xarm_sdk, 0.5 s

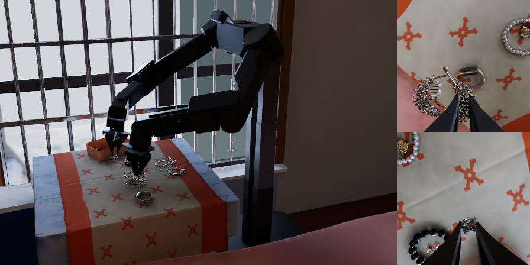R 646 -35 77, 18 16 -97, 91 -39 10, 18. L 614 249 112, 14 -4 -99, -66 -75 -6, 11. Base. Camera 913 1698 795, -32 -88 -34, -94 34 0
right.set_servo_cartesian([645.9, -35.0, 77.4, 174.0, -12.7, 67.9])
right.set_gripper_position(154)
left.set_servo_cartesian([614.3, 249.3, 111.9, -176.3, -7.8, -41.7])
left.set_gripper_position(98)
base.move(0.0, 0.0, 0.0)

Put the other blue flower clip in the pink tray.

right.set_servo_cartesian([654.7, -84.7, 88.6, 176.4, -11.3, 53.1])
right.set_gripper_position(117)
left.set_servo_cartesian([614.3, 249.3, 111.9, -176.4, -7.9, -41.6])
left.set_gripper_position(35)
